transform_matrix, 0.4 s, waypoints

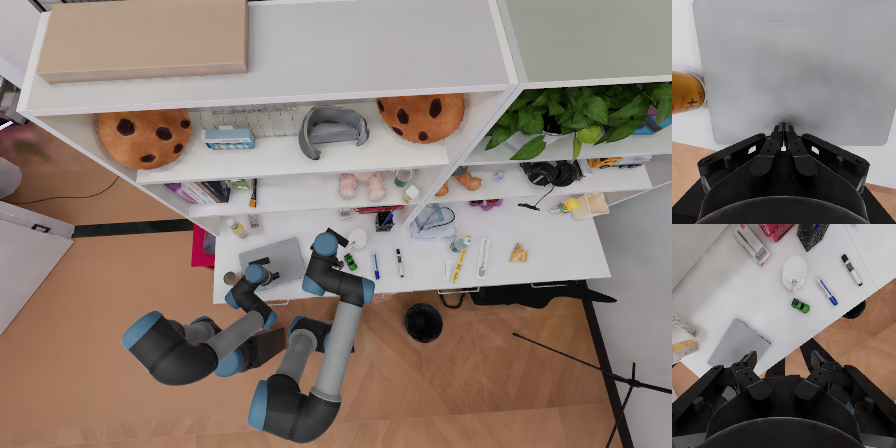R 332 -224 330, 0 2 -100, -68 -73 -1, 85. L 318 70 42, 0 1 -100, 16 -99 -1, 1. Camera 123 -230 1553, 27 -4 -96, -14 -99 0
right matrix: 0.734 -0.680 0.002 0.332 -0.680 -0.733 0.017 -0.224 -0.010 -0.014 -1.000 0.330; gripper: 0.085
left matrix: 0.987 0.162 0.001 0.318 0.162 -0.987 0.006 0.070 0.002 -0.006 -1.000 0.042; gripper: 0.001

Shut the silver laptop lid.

right matrix: 0.734 -0.680 0.001 0.331 -0.680 -0.733 0.017 -0.224 -0.011 -0.014 -1.000 0.330
left matrix: 0.987 0.163 -0.001 0.316 0.163 -0.987 0.004 0.070 0.000 -0.004 -1.000 0.039; gripper: 0.000
